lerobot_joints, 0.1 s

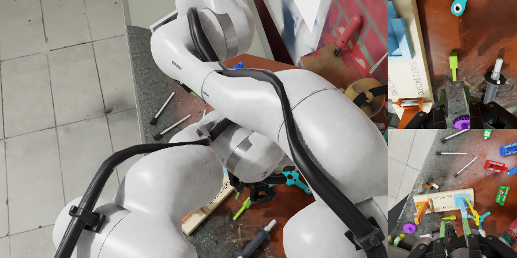R joints 11 11 1 -94 0 105 -18, 606 -106 354, 0 0 -100, 52 -85 0, 29. L joints -21 32 -28 -106 20 121 -6, 413 -183 83, -12 18 -98, -79 -61 -2, 31. Camera 2 62 1208, 50 -13 -86, -25 -97 0
{"right_j1.pos": 10.8, "right_j2.pos": 10.6, "right_j3.pos": 0.7, "right_j4.pos": -94.2, "right_j5.pos": -0.1, "right_j6.pos": 104.7, "right_j7.pos": -18.4, "right_grip.pos": 33, "left_j1.pos": -20.7, "left_j2.pos": 32.5, "left_j3.pos": -27.9, "left_j4.pos": -105.8, "left_j5.pos": 20.0, "left_j6.pos": 121.3, "left_j7.pos": -5.5, "left_grip.pos": 35}

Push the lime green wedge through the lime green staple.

{"right_j1.pos": 10.8, "right_j2.pos": 10.6, "right_j3.pos": 0.7, "right_j4.pos": -94.2, "right_j5.pos": -0.1, "right_j6.pos": 104.7, "right_j7.pos": -18.4, "right_grip.pos": 34, "left_j1.pos": -22.6, "left_j2.pos": 37.6, "left_j3.pos": -27.1, "left_j4.pos": -99.6, "left_j5.pos": 21.1, "left_j6.pos": 118.7, "left_j7.pos": -4.4, "left_grip.pos": 35}
